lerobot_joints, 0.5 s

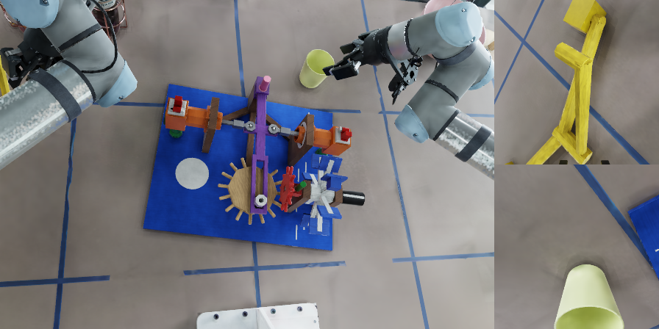R joints 50 -55 70 -39 118 -162, 677 -216 115, 32 38 -87, -76 65 0, 83. L joints -53 -132 -69 -63 -108 -67, 600 471 97, -27 54 -80, 51 -62 -60, 34. Camera 152 199 850, 32 -22 -92, -8 -98 20
{"right_j1.pos": 50.1, "right_j2.pos": -54.9, "right_j3.pos": 69.9, "right_j4.pos": -39.2, "right_j5.pos": 117.6, "right_j6.pos": -162.4, "right_grip.pos": 94, "left_j1.pos": -52.7, "left_j2.pos": -132.1, "left_j3.pos": -69.1, "left_j4.pos": -63.2, "left_j5.pos": -108.4, "left_j6.pos": -66.9, "left_grip.pos": 39}

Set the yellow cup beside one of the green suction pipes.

{"right_j1.pos": 48.3, "right_j2.pos": -49.5, "right_j3.pos": 58.0, "right_j4.pos": -32.1, "right_j5.pos": 116.4, "right_j6.pos": -162.5, "right_grip.pos": 100, "left_j1.pos": -52.7, "left_j2.pos": -132.1, "left_j3.pos": -69.1, "left_j4.pos": -63.2, "left_j5.pos": -108.4, "left_j6.pos": -66.9, "left_grip.pos": 39}
